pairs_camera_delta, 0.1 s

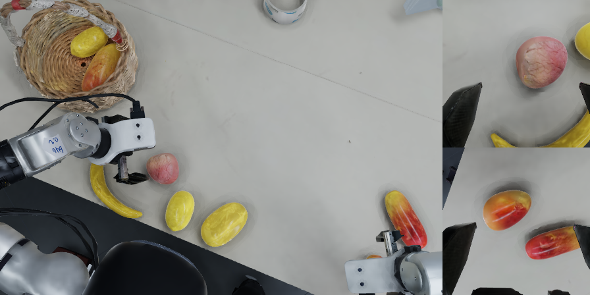R 271 194 796, -2 17 99, -12 -98 17, 81. L -136 13 861, 51 17 84, 13 95 -27, 81. Camera 921, 0 -24 -97

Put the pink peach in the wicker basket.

R: position x=+0 y=+0 z=+0 grip=+1 | L: position x=-1 y=+2 z=+3 rotation rx=-0.2 ry=-0.4 rz=+0.3 grip=+1
